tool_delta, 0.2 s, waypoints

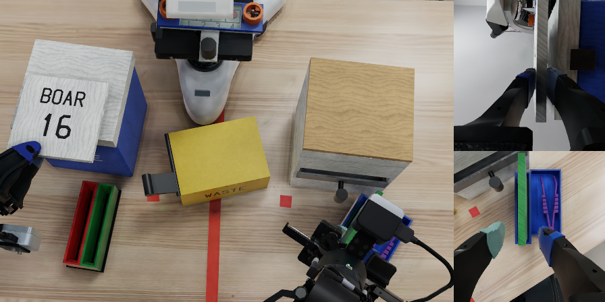R 167 745 131, 33 81 49, 82 0 -57, 33. L -249 698 247, 68 1 73, 1 100 -2, 9. Camera 903, 0 94 33, 100 0 0

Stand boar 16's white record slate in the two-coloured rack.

R498500501500500500501 L524485474499495490491
